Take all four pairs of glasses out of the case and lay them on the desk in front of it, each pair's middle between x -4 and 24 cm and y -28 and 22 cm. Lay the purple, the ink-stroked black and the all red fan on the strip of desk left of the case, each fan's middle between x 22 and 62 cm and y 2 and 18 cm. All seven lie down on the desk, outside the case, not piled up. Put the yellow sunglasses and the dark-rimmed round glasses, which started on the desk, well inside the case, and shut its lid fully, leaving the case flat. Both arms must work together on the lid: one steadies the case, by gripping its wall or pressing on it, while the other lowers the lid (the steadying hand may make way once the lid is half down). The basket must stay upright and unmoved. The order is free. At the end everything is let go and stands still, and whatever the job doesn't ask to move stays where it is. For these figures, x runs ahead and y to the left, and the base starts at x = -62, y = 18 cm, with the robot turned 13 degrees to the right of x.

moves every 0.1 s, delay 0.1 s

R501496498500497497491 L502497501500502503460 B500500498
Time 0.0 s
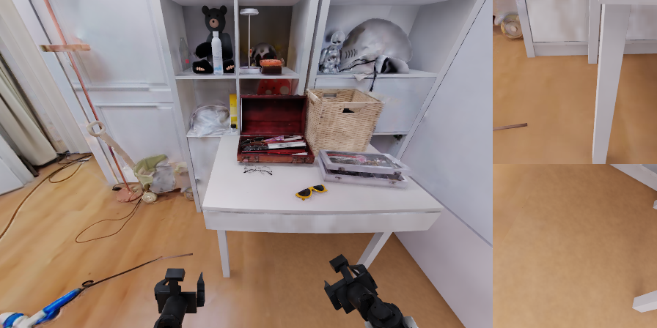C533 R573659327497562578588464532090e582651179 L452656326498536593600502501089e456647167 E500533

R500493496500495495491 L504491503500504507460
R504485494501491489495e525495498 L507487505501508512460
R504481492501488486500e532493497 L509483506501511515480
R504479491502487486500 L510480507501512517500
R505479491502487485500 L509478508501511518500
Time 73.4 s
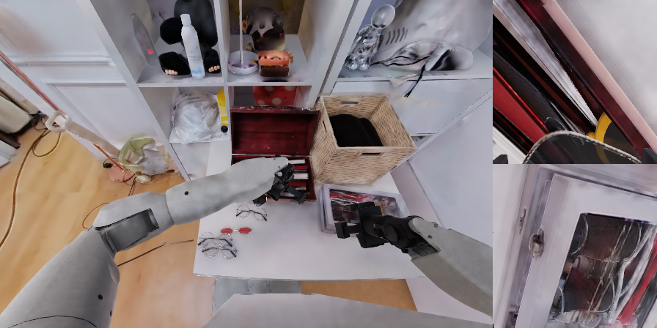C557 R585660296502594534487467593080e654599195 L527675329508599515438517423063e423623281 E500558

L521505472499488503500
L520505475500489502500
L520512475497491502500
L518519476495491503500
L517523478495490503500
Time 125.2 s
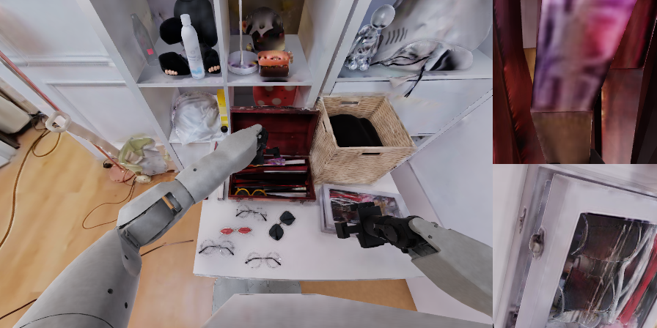C557 R585660296502594534487467593080e654599195 L503682372500599511505511401012e432623284 E500558

L492480484
L492485489
L493486495
L496491498e497501497
L498495500e501502497
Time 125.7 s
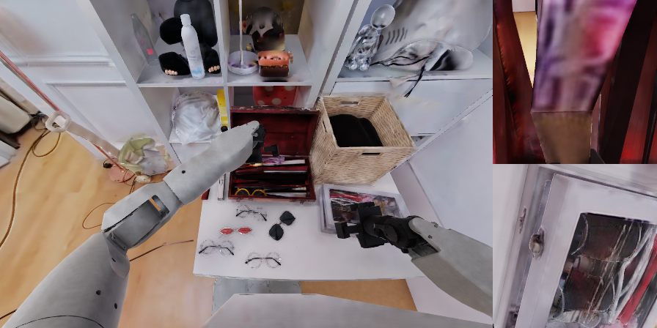C557 R585660296502594534487467593080e654599195 L500675366499600510505510401012e426622283 E500558

hold
L502501498
L502500498
L502499499
hold
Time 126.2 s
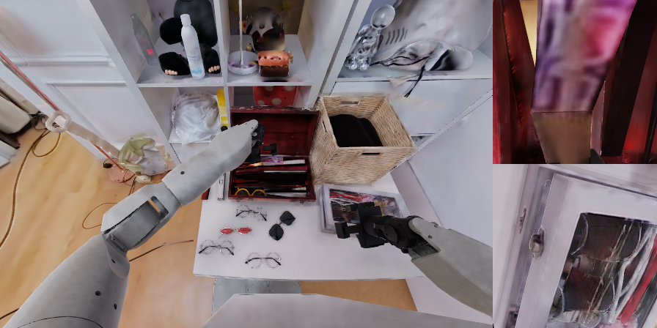C557 R585660296502594534487467593080e654599195 L500675367499599510505510401012e425623282 E500558

hold
L497499497501504501490
L494499494501508501490
L488498488502514501490
L479500486502516502490
L475501484502518502490
L476501483503518502490
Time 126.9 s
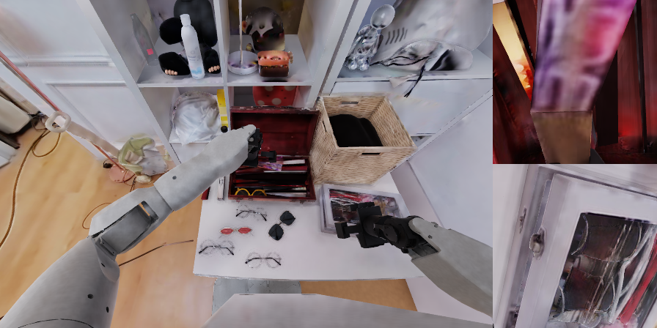C557 R585660296502594534487467593080e654599195 L496675361501599513480513403012e417622279 E500558

L477500482503518502490
L478500482502518502490
L478500484502518502490
L478499484503519502490
L477499484503519502490
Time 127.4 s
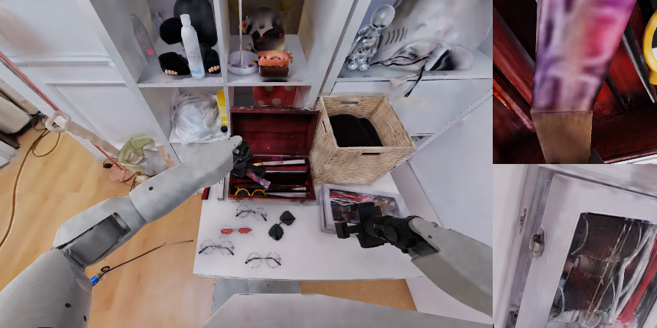C557 R585660296502594534487467593080e654599195 L487675353503598518448517416012e403619272 E500558

L476500483502518502490
L475501485502518502490
L476500485503518502490
L476500486503518502490
L476501486503518502490
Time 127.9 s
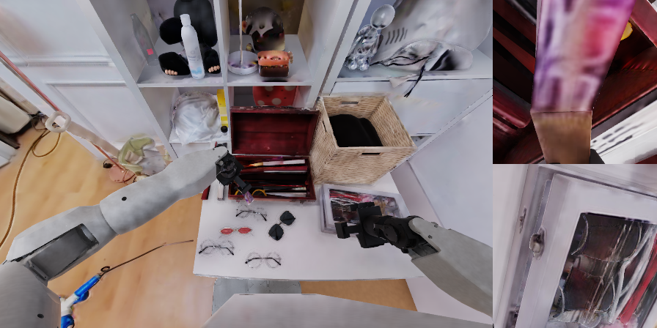C557 R585660296502594534487467593080e654599195 L478675344508598520423519439012e390613265 E500558

L474501487503518503490
L474501487503518503490
L474502488502518502490
L474501489503518502490
L473501490503518503490
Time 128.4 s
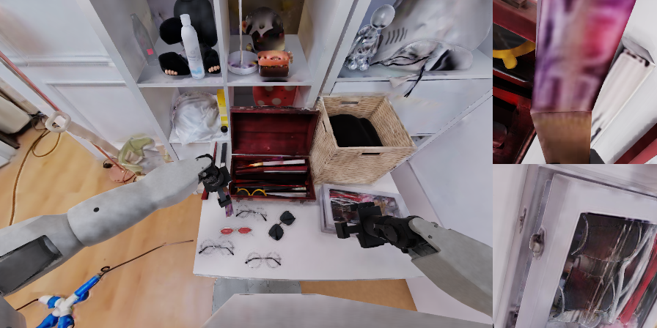C557 R585660296502594534487467593080e654599195 L468677338513597521407519469012e378605259 E500558

L473501489503519503490
L474508489503518502490
L473514490503517503490
L481523494502510502490
L490527497500504501490
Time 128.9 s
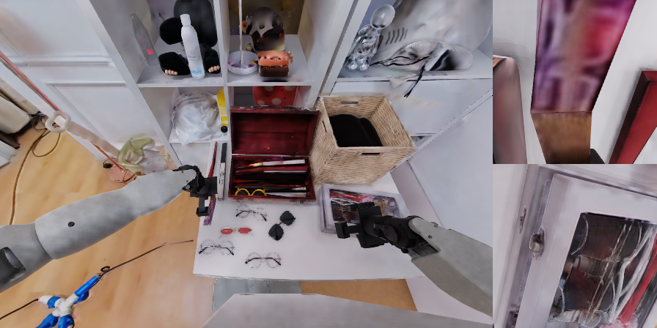C557 R585660296502594534487467593080e654599195 L457682332517596521401517500012e371599253 E500558

L495527498
L500518498500501500490
L500513500e505509497
L499511501e505508497
L499512500
